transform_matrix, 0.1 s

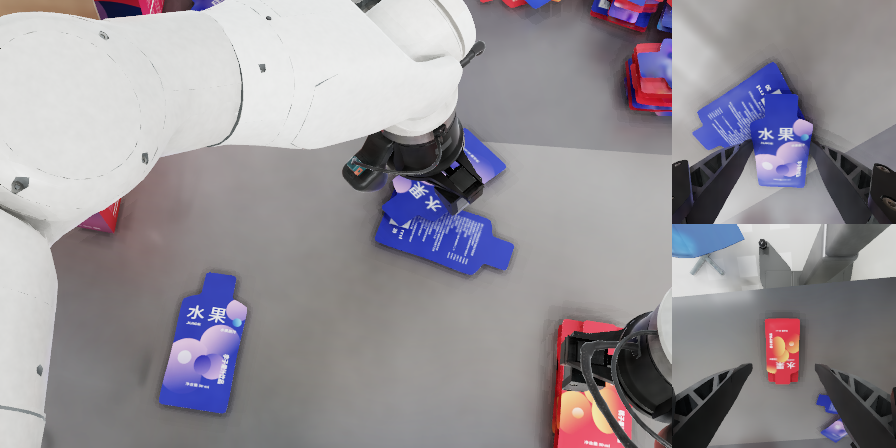R 260 -199 120, 0 -1 -100, 8 100 -1, 77. L 483 -42 17, 5 -19 -98, 72 68 -10, 65. Camera 98 28 787, 39 3 -92, 9 -100 0
right matrix: -0.997 0.079 0.003 0.260 0.079 0.997 -0.009 -0.199 -0.004 -0.009 -1.000 0.120; gripper: 0.077
left matrix: -0.689 0.723 0.048 0.483 0.705 0.684 -0.187 -0.042 -0.168 -0.095 -0.981 0.017; gripper: 0.065

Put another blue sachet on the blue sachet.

right matrix: -0.997 0.078 0.003 0.260 0.078 0.997 -0.010 -0.199 -0.004 -0.010 -1.000 0.120
left matrix: -0.691 0.721 0.050 0.484 0.703 0.686 -0.188 -0.040 -0.170 -0.095 -0.981 0.035; gripper: 0.060
